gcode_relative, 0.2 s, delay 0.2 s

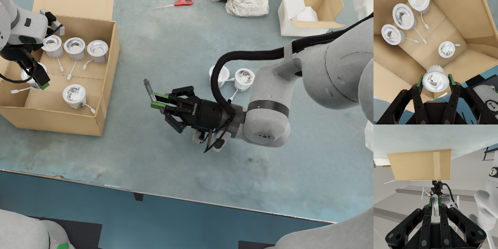R 380 60 157, 13 99 4, -99 13 0, 15. L 408 385 154, -1 -1 -100, -60 -80 1, 66. Camera 0 0 850, 42 -3 -91, 10 -99 8

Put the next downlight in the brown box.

T1 G91 G1 X0.0 Y0.0 Z0.0 A0.0 B0.0 C0.0 S0.0
T2 G91 G1 X-0.2 Y-0.4 Z-20.6 A0.0 B0.0 C0.0 S25.3
